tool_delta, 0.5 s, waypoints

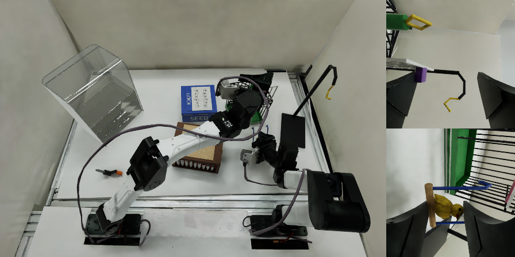R 279 818 416, -42 45 79, -9 -88 46, 47. L 244 571 502, 37 8 93, 1 -100 8, 87. Camera 882, -1 87 50, 100 1 0

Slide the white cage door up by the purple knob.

R500555539491500496493 L500497501501500500500
